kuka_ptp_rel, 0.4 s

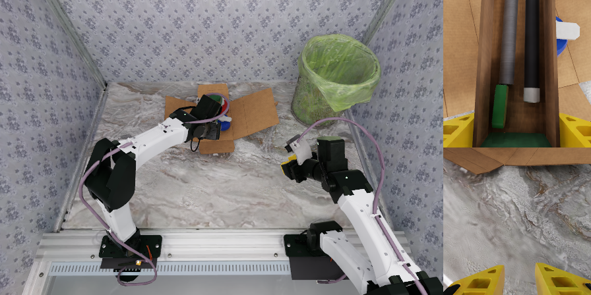R joints 7 48 37 -38 -20 -20, 237 -220 149, 57 40 -72, 57 -82 -1, 23. L joints -37 106 82 -34 -14 -23, 396 58 116, 55 -10 -83, -17 -98 1, 56. Camera -112 -1 853, 50 0 -87, 0 -100 -1

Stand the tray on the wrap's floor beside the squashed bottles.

R: GRIP(23.3)
L: PTP_REL {A1 0.21, A2 3.89, A3 5.07, A4 -2.69, A5 -2.04, A6 -3.93}
L: GRIP(48.5)
